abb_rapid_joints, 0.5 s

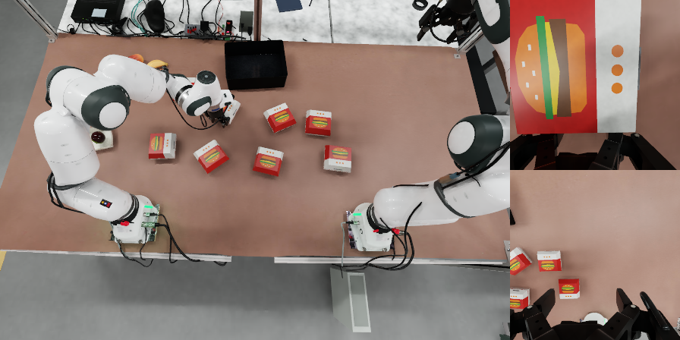R joints -3 -1 -2 -85 0 80 1, 518 -570 512, -7 -1 -100, -11 -99 2, 89. L joints -22 29 -15 -123 15 150 -23, 457 190 17, 0 0 -100, -41 -91 -1, 59. Camera -143 -2 1133, 30 0 -95, 3 -100 1
T_ROB_R: MoveAbsJ [-3.4,-1.4,-2.5,-85.3,0.2,80.0,1.5], vmax, fine, tool0;
T_ROB_R: g_MoveTo 89.3;
T_ROB_L: MoveAbsJ [-21.6,28.9,-14.6,-123.0,15.3,150.4,-23.0], vmax, fine, tool0;
T_ROB_L: g_MoveTo 58.7;

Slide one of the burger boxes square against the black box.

T_ROB_L: MoveAbsJ [-13.7,31.5,-19.3,-118.0,19.4,146.8,5.1], vmax, fine, tool0;
T_ROB_L: g_MoveTo 58.6;
